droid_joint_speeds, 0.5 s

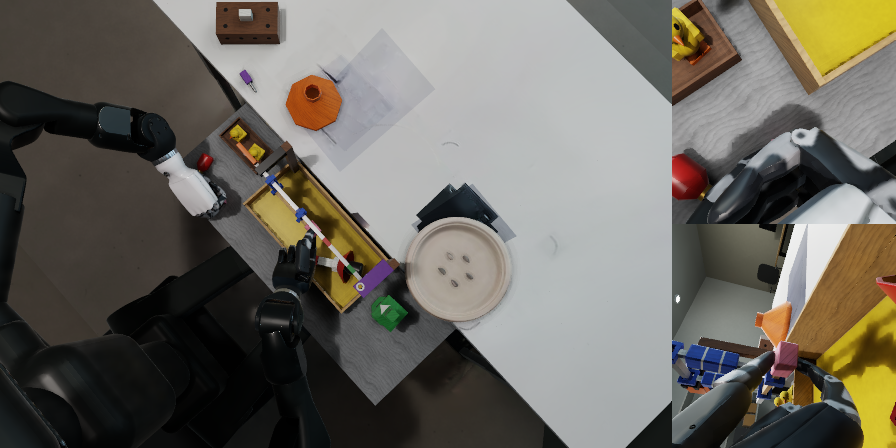R joints -39 -15 51 -5 117 -17 -72, 455 42 39, 76 64 -7, 11 -24 -97, 15, tips -9 89 177, -15 127 187, -23 87 125, -40 84 125, -57 84 116. L joints -53 59 -91 12 98 -11 49, 332 230 -46, 31 -17 -94, -46 -89 1, 23, tips 21 97 169, 22 146 174, 26 104 118, 46 107 114, 62 108 107. Camera 437 -63 1102, 6 8 -100, 80 -61 0

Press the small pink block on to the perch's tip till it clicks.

[-0.01, 0.00, 0.00, 0.00, 0.00, 0.01, 0.00, 1.00, 0.000, 0.000, 0.000, 0.000, 0.000, 0.000, 0.000, 0.000, 0.000, 0.000, 0.000, 0.000, 0.000, 0.000, 0.000, -0.01, 0.00, -0.02, 0.00, -0.01, 0.00, 0.00, 1.00, 0.000, 0.000, 0.000, 0.000, 0.000, 0.000, 0.000, 0.000, 0.000, 0.000, 0.000, 0.000, 0.000, 0.000, 0.000]
